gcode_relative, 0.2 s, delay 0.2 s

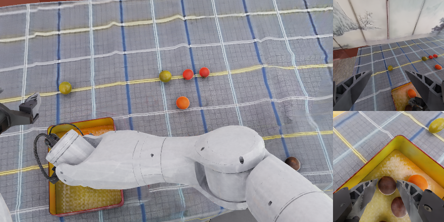R 361 238 23, 30 29 -91, 70 -71 1, 47. L 460 301 239, 78 -21 -59, -27 -96 -1, 79. Camera 89 15 901, 40 -5 -92, -13 -99 0

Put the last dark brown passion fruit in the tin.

T1 G91 G1 X-5.1 Y-28.6 Z26.7 A0.2 B0.0 C0.1 S58.9
